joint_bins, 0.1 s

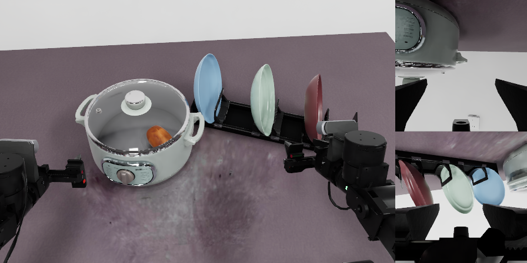R joints 0 39 27 -11 -11 6, 289 -272 167, 87 23 -43, -17 97 17, 71. L joints -19 38 25 -9 -10 -6, 287 259 163, 90 -13 -42, 12 99 -5, 100. Camera -165 -5 753, 65 -5 -76, -7 -100 1

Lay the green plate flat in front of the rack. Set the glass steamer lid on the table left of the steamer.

130 157 160 111 122 126 90 122 155 157 110 130 129 226
